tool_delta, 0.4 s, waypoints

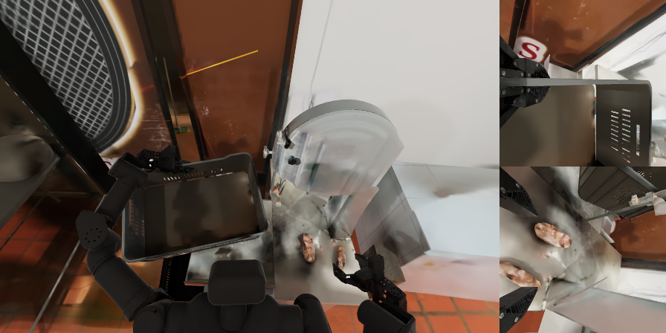R 396 932 319, -30 58 76, 94 3 35, 108. L -293 815 721, 66 66 36, 19 32 -93, 11. Camera 1602, 0 74 67, 100 0 0

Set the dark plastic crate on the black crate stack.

L510495495501502501489
